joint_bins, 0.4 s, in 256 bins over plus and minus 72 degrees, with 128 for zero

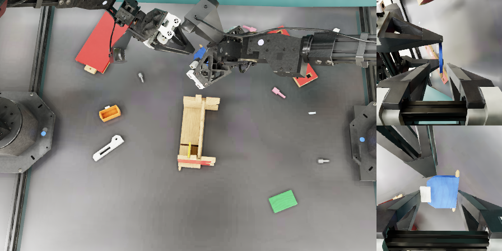R joints -16 15 15 -18 33 36, 172 -4 86, 29 40 -87, 77 -64 -3, 47. L joints 45 18 25 100 -55 41, 189 41 103, -34 -80 -49, 30 41 -86, 21. Camera -173 14 812, 25 2 -97, 3 -100 -1

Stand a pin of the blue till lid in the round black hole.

128 128 128 128 128 128 11 127 129 128 127 128 128 93
